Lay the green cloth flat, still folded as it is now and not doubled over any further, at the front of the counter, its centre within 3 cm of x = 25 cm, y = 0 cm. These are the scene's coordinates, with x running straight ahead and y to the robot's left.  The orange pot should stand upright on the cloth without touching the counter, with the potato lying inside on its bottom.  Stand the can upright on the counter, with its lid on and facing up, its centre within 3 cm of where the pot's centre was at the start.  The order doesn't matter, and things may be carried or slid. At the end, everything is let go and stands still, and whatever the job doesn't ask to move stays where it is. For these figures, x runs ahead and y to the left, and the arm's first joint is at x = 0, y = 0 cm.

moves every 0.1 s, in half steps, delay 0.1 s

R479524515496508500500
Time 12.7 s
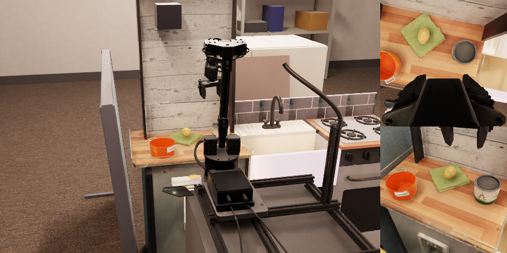C521 R517593560496599517407503462050

R461550528490514499500
R438574541484516497500
R432588548482518495500
R431592552482518495500
R431592550482522493500
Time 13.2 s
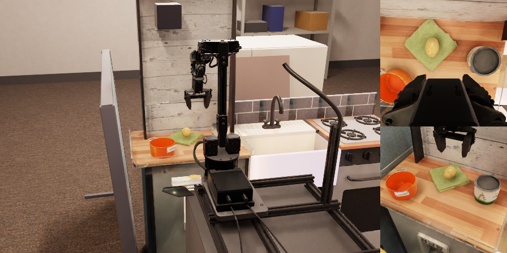C521 R504608567498600506402499478050

R454582536488512495500
R475576521494502496500
R495542510
R502514506
R502500504
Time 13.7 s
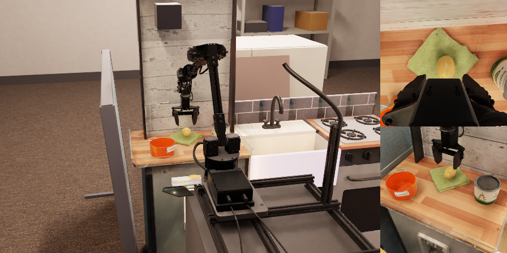C521 R496624573501600499401500487050

R502500504
R502500506
R502500506
hold
hold
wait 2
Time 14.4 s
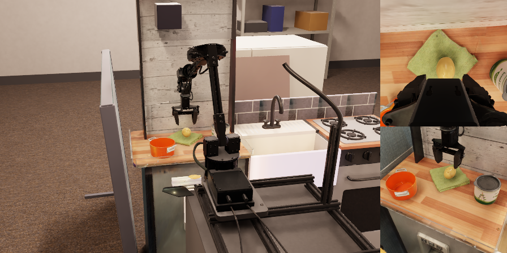C521 R496624574501600499401501487050

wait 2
R500524500
R502546500
R504556496
R504554496
R504536494496500500472
R506516492496500500472
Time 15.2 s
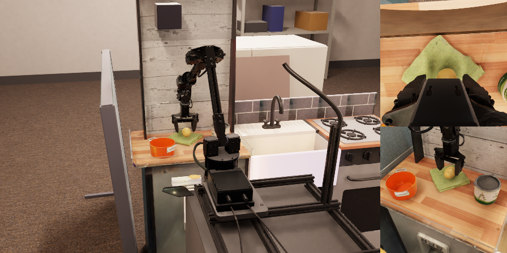C521 R495633576501600502401501486044

R504504494498500500484
R502502496498500500491
R504502496500500500491
R504502496500500500491
R502478496
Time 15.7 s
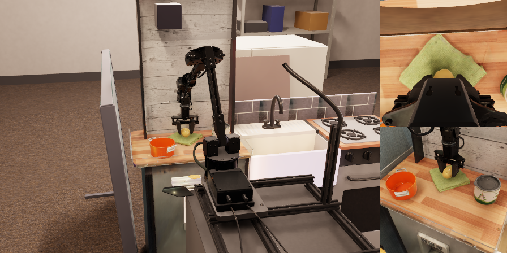C521 R495634575501600501401501486032

R502454496
R500444498
R498436504
R500460504
R498478508
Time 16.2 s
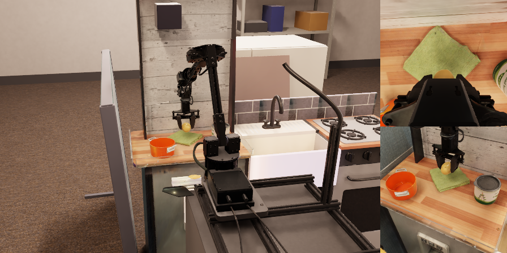C521 R496627573502600498401501487032

R500488506
R500490504
R498490504
R498492504
R500494502
hold
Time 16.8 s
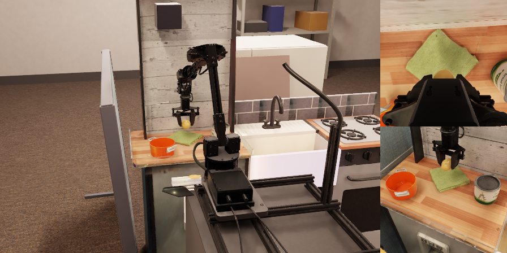C521 R496625574501600499401501487032

hold
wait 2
R483488473
R465476446
R446474417
R432484395
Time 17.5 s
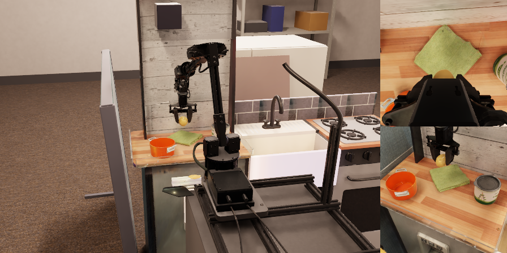C521 R492620568500600501401501488032

R432494391
R434498395
R452520420
R467538446500498500490
R486556471
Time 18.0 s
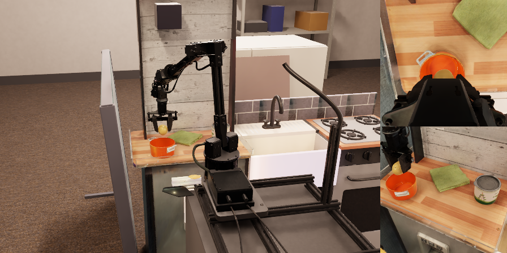C521 R476620545500600500401500486032

R499568486
R504572492
R505570490494502496490
R503544490496502496514
R505522490496502496508
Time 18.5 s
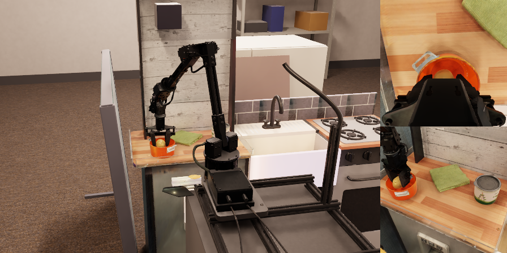C521 R475632544499600501401500486034

R504510494
R502510494
R502510494
R502510494
R502508494
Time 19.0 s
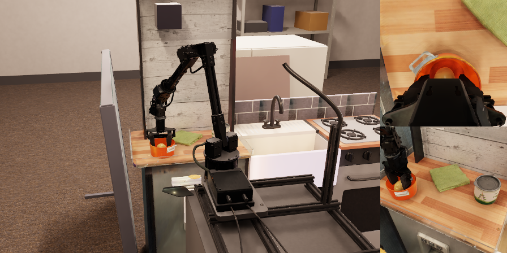C521 R475634544500600501401500487040

R502504496
R500502496
hold
hold
hold
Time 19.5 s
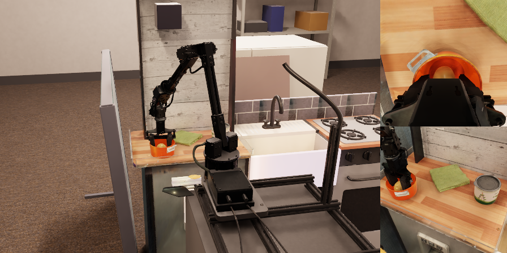C521 R475634543501600500401501487040

hold
R500466500
R500432502
R514436531
R527452563504500504500
R549480594
R564496611
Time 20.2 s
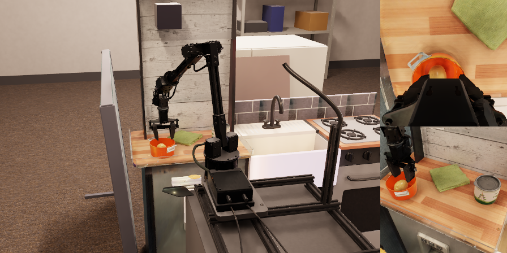C521 R479625549501600499401501485040

R568508613
R568512609
R550524579
R535540550
R517526523
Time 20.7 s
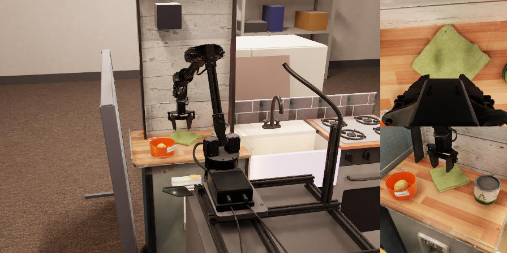C521 R493629572501600499401501487040

R507506512
R505494510
R505494510
R505494510
R505492510
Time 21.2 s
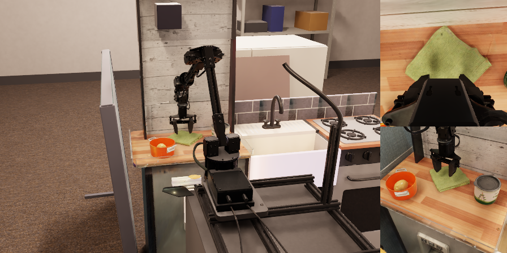C521 R493632573502600498401501487040

R504494506
R504498504
hold
hold
hold
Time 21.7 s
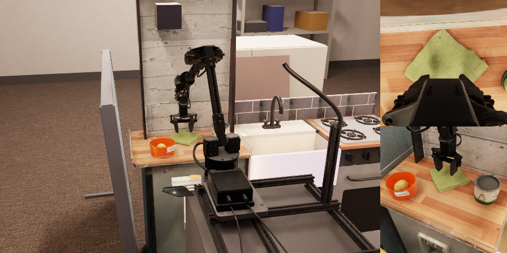C521 R494631574502600498401501487040

hold
R500520498502500500500
R502542498
R502542494
R504534492
R516520469498482500500
R529512446498464500500
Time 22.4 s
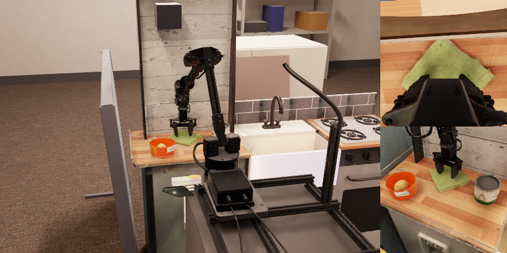C521 R493636575500600503401501484040

R542510422496456498500
R546506415496450498500
R547504411496450496500
R550506415496450498500
R554506423496452498500
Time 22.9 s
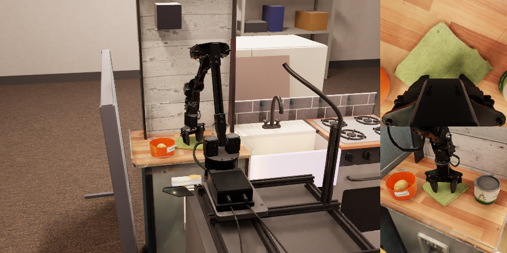C521 R503637559499600505419502442040

R556508431496458496500
R536508454494478496500
R515508475494496498500
R505508486
R505506486
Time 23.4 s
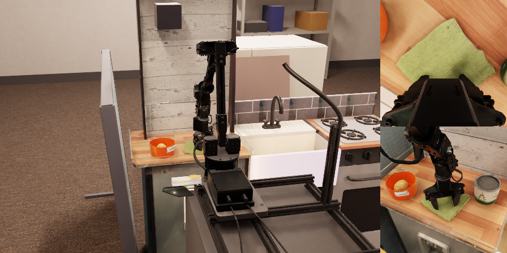C521 R511637550500600505435503424040

R505506486
R505508486
R503506488
R502504492
R502504492
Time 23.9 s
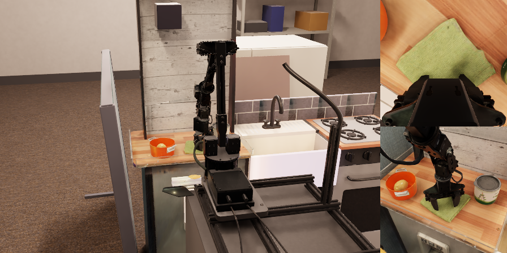C521 R511637550500600505435503424040

R502504494
R496474494
R490442495
R446436505498500502494
R403438523502498506494
R377444525500494508488
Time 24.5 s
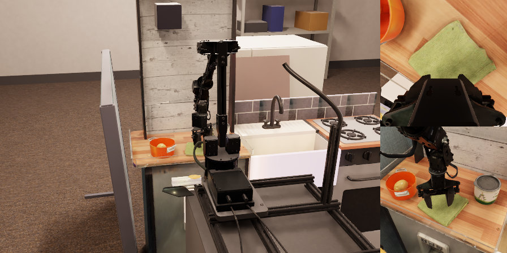C521 R507631546501600496434498425036

R373446523501498510490
R399474517500498508492
R425502512500496506500
R458508506
R476498505
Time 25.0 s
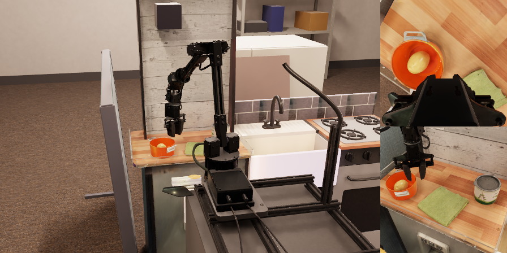C521 R486625549497600495436494424023

R484492507
R484490507504502504500
R484490507504502504500
R484490507
R488494505
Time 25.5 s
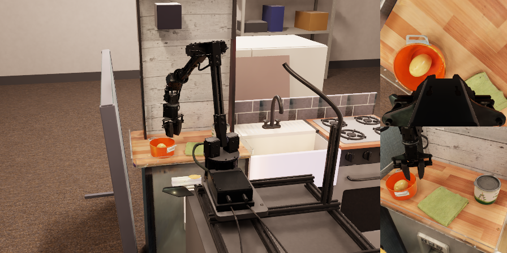C521 R484625549497600495436494424023

R494496502
R496498500
hold
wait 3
R498520500
R496540500
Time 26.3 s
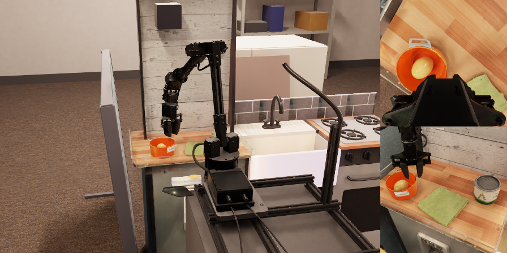C521 R483625550496600496436494424023

R496552496
R498552494496500498500
R502534492494500498477
R504516494496500498477
R504506496498498500490
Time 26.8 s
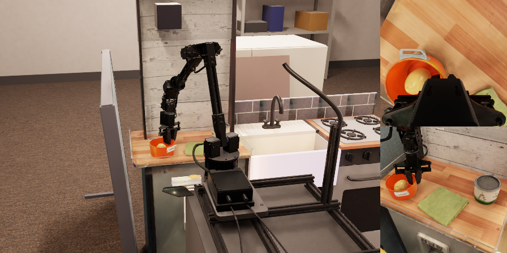C521 R481633551495600496435494424007

R504506496
R504506496
R504506496
R504484498
R504462498
R502450498
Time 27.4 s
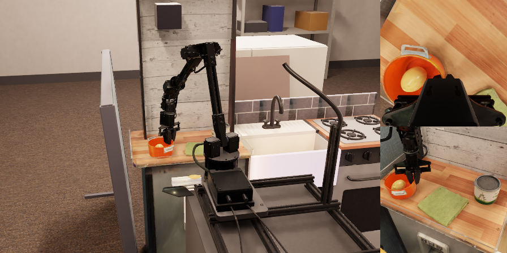C521 R481632550495600495435493424005

R498444504
R500462506
R498480508
R500488506
R500488506
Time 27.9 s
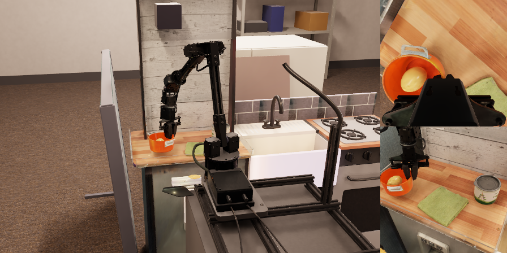C521 R482627549496600493436491424005

R500490506
R500490506
R500492506
R500494504
hold
hold
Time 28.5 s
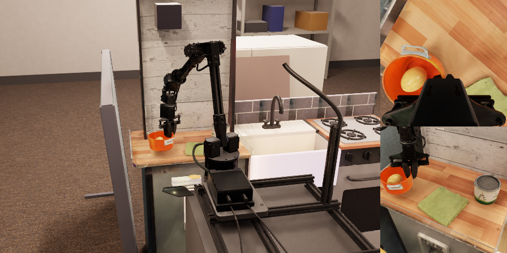C521 R482625549495600493436492424004

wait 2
R536498508
R571498516
R601500523
R613504520
R613506516
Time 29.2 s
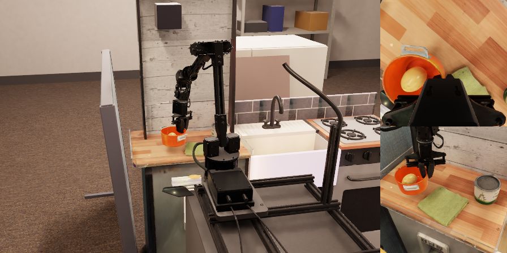C521 R495624555494600496437493423004

R609504516
R577518510
R546532504
R520542499
R508552496
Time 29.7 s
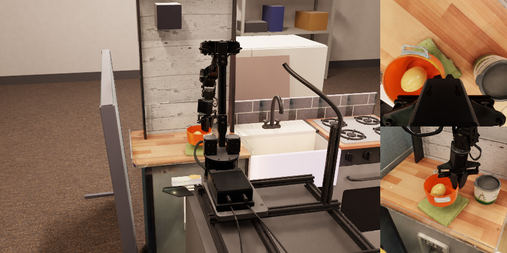C521 R514625559494600497435494424004

R504538492496500498517
R503520490496500498517
R504512494498500500512
R504510494
R502510494
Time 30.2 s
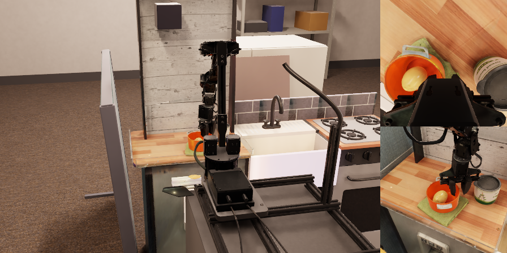C521 R514630559495600497435495424020

R502510492
R502508494
R502506496
R502504498
hold
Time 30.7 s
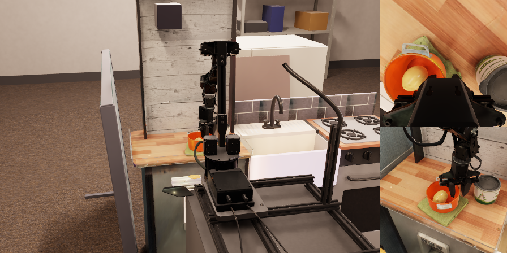C521 R515631558495600496435494424020

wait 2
R500470502
R502438504
R530440532502522496505
R556448567510544493505
R574464580510558491507
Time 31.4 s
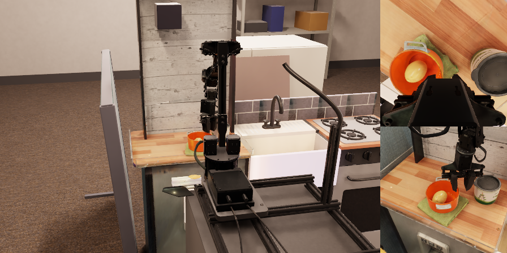C521 R518623561496600495428494431023

R580474582505562490505
R559500563504542492504
R540520542504524496500
R517516519500510498500
R507502510
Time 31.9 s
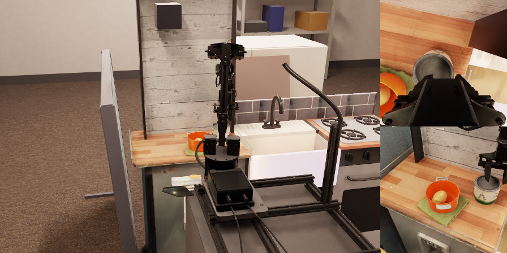C521 R532622575500600498408499462030

R502494506
R502494504
R502494506
R502494504
R500496504
hold
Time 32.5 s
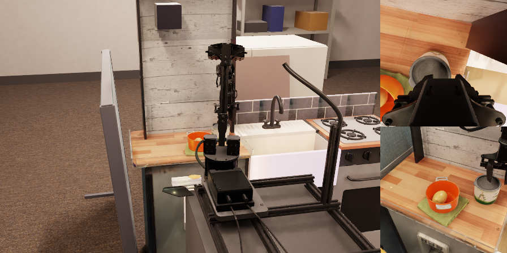C521 R533622576500600499407500462030

hold
hold
hold
R500514500
R502528500
R504538500
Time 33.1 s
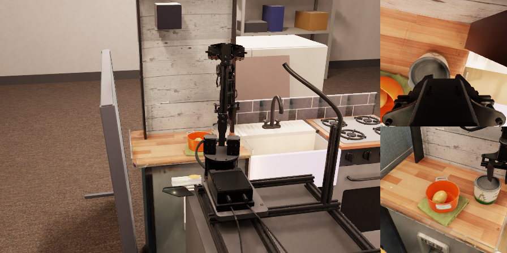C521 R533622577501600500407501463030

R504540498500500500500
R504526498500500500470
R504512492498502500470
R502506494498500500484
R500506494498500500493
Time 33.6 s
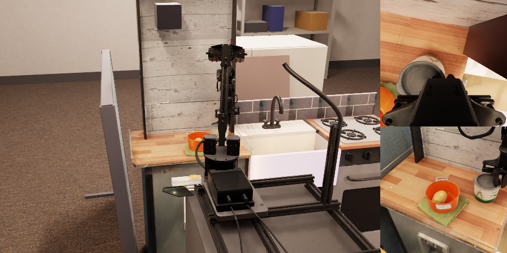C521 R533627579501600503407502463007

R500506494498500500494
R500506494498500502494
R500484496
R500464496
R500450498
R500442502
R500458504
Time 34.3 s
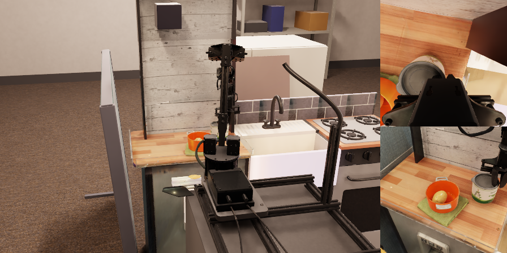C521 R533624576501600498407500463007

R500476508
R500488504
R500488506
R500492504
R502492502
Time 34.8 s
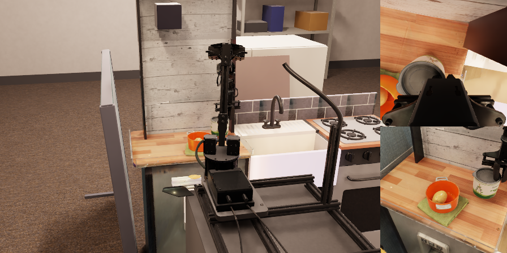C521 R533621577501600499407500463007

hold
hold
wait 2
R462500502
R422502502
R388502502
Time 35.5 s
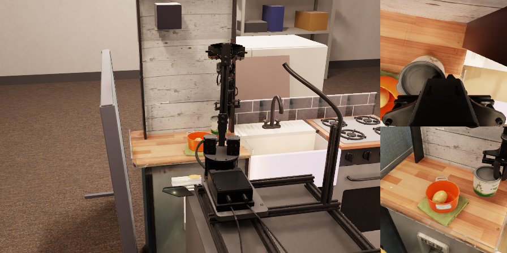C521 R531620577501600500406501466007

R368504499500494500494
R367504489
R371504481
R380504458
R387504440
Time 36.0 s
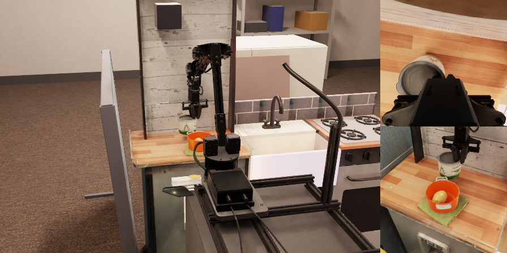C521 R501619575501600500406501465007

R411502415
R432504395
R456504388
R470504393
R484518429
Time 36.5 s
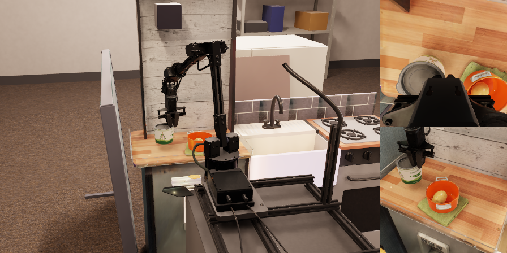C521 R484619553501600500406501465007

R492534460
R497544482
R499550488
R498534492498498496519
R501522488496498496519
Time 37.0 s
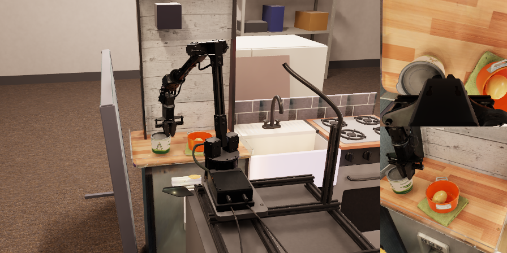C521 R482625547499600503407500464009

R500510492498498498513
R500510492
R500510492
R500510492
R500508494
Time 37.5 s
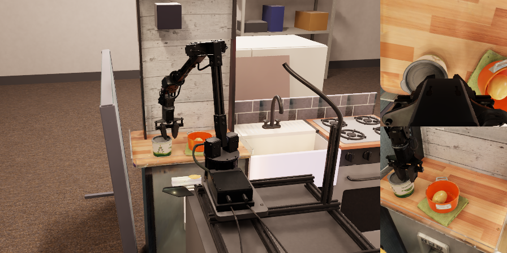C521 R482626546500600502407501464024

R500506496
R500504498
hold
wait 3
R502472500
R504444500
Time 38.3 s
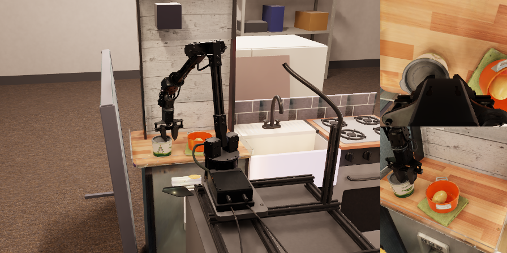C521 R482627545501600501407501464024

R524424497500500502516
R540412498504500504516
R542426500506502504519
R538442502506502504511
R524466501502502502506
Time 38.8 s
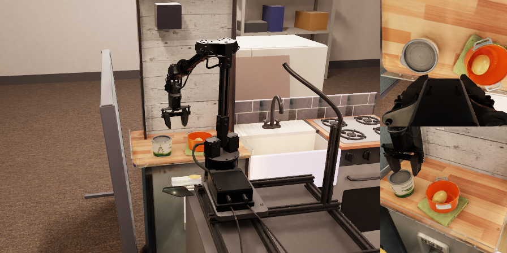C521 R489613542502600499407501463046

R510484503
R504492504
R504492504
R504492504
R504492504
R502492502
R500494502
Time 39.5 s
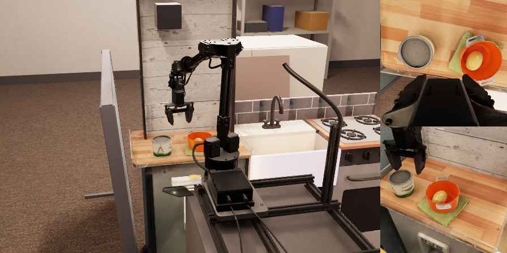C521 R491611542501600499407501464049

R500496502
hold
hold
hold
hold
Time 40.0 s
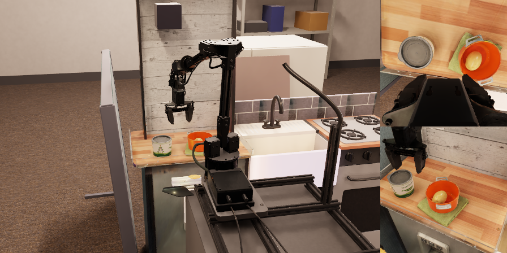C521 R491610542501600499407501464049

hold
hold
hold
hold
hold
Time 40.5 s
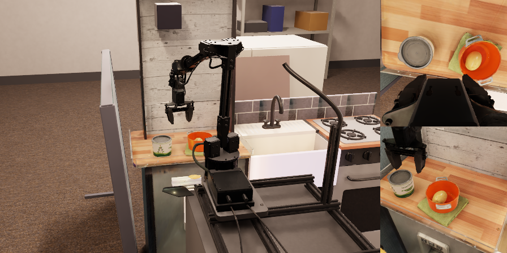C521 R491610543501600500407501464049

hold
hold
hold
hold
hold
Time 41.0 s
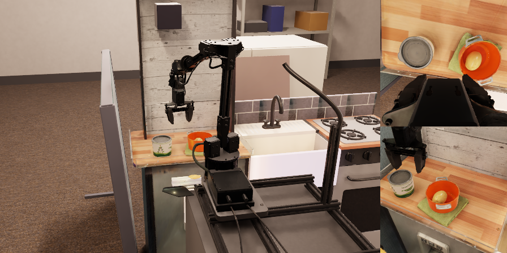C521 R491610543501600500407501464049

done
